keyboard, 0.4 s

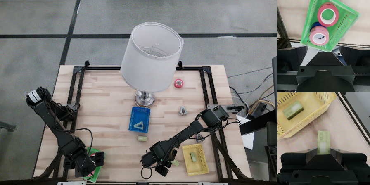R 170 1002 57, 38 91 -19, -50 2 -87, 25. L -268 938 26, 3 94 -33, 100 1 10, 78. Camera 1052, -1 91 42, 100 1 0

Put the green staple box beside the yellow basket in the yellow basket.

R> d5 r23 s1 i1 j2 x25
